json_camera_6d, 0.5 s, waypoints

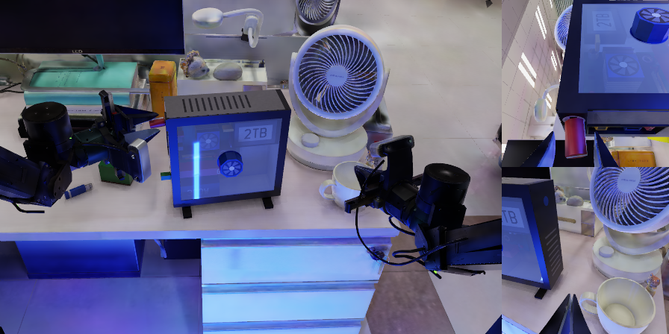R 196 8 829, -45 -44 78, 89 -26 37, 0. L -177 -79 826, 78 -37 51, -4 78 63, 31. Camera 699, 5 -77 -64
{"right": {"position": [0.196, 0.008, 0.829], "rotation": [-0.035, -0.863, -0.505, 0.891, -0.255, 0.375], "gripper": 0.000}, "left": {"position": [-0.177, -0.079, 0.826], "rotation": [0.629, 0.509, -0.588, -0.043, 0.777, 0.627], "gripper": 0.031}}

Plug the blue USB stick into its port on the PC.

{"right": {"position": [0.197, 0.009, 0.830], "rotation": [-0.033, -0.863, -0.505, 0.891, -0.254, 0.376], "gripper": 0.000}, "left": {"position": [-0.229, -0.055, 0.831], "rotation": [0.664, 0.329, -0.672, 0.044, 0.879, 0.475], "gripper": 0.032}}
